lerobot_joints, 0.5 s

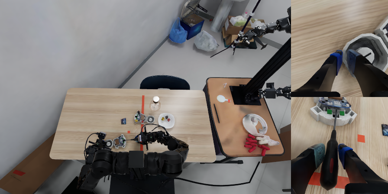R joints 30 24 -76 56 -7 27 30, 224 34 49, 2 86 -51, 96 12 25, 19. L joints 25 -32 -7 86 -22 -23 27, 207 263 25, 52 -16 -84, -30 -95 -1, 7. Camera -127 -34 1291, 49 1 -87, 2 -100 1
{"right_j1.pos": 30.5, "right_j2.pos": 23.9, "right_j3.pos": -75.6, "right_j4.pos": 55.9, "right_j5.pos": -7.0, "right_j6.pos": 27.0, "right_j7.pos": 30.1, "right_grip.pos": 20, "left_j1.pos": 25.3, "left_j2.pos": -32.0, "left_j3.pos": -6.7, "left_j4.pos": 85.6, "left_j5.pos": -22.0, "left_j6.pos": -22.7, "left_j7.pos": 27.4, "left_grip.pos": 7}

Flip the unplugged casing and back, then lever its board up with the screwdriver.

{"right_j1.pos": 28.3, "right_j2.pos": 22.9, "right_j3.pos": -72.1, "right_j4.pos": 53.5, "right_j5.pos": -10.8, "right_j6.pos": 27.4, "right_j7.pos": 32.6, "right_grip.pos": 0, "left_j1.pos": 25.3, "left_j2.pos": -32.0, "left_j3.pos": -6.7, "left_j4.pos": 85.6, "left_j5.pos": -22.0, "left_j6.pos": -22.7, "left_j7.pos": 27.4, "left_grip.pos": 0}
